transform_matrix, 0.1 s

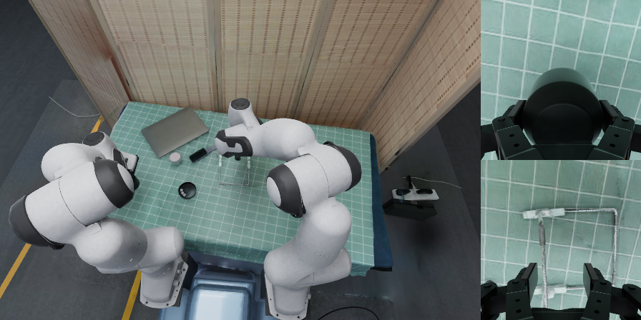R 488 -8 138, -1 0 -100, -100 0 1, 45. L 320 462 108, 0 0 -100, -100 -1 0, 67. Camera -137 -45 1171, 49 2 -87, 8 -100 2
right matrix: -0.002 -1.000 -0.009 0.488 -1.000 0.002 0.003 -0.008 -0.003 0.009 -1.000 0.138; gripper: 0.045
left matrix: 0.011 -1.000 0.003 0.320 -1.000 -0.011 0.000 0.462 0.000 -0.003 -1.000 0.108; gripper: 0.067

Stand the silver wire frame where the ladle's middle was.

right matrix: 0.005 -1.000 -0.004 0.492 -1.000 -0.005 -0.002 -0.003 0.002 0.004 -1.000 0.138
left gripper: 0.028
